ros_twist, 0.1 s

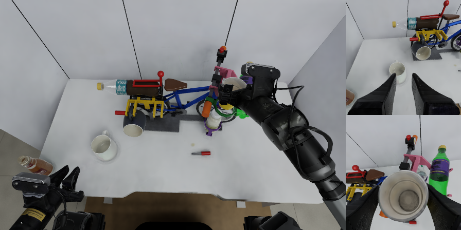R 344 -166 394, 81 20 -56, 8 -97 -23, 72. L 127 293 292, 87 -10 -49, -11 -99 1, 25. Camera 1 -6 850, 49 2 -87, 3 -100 -1

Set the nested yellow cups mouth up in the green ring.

right_twist: {linear: {x: 0.002, y: -0.004, z: -0.005}, angular: {x: 0.00, y: 0.00, z: 0.00}}
right_gripper: {position: 0.071}
left_twist: {linear: {x: 0.000, y: 0.000, z: 0.000}, angular: {x: 0.00, y: 0.00, z: 0.00}}
left_gripper: {position: 0.026}
